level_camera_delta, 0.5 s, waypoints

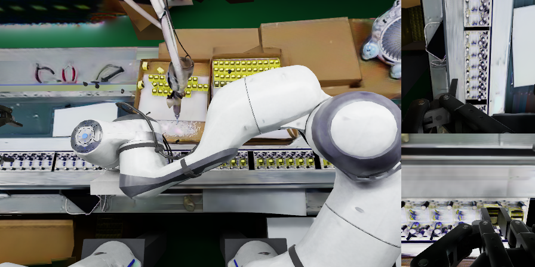R -228 752 116, -1 100 -2, -100 -1 -1, 17. L -486 561 147, 0 100 0, 0 0 100, 88. Camera 762, 0 96 29, 100 1 0

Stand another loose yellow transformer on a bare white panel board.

R492503510501501499483 L500500500500500500500
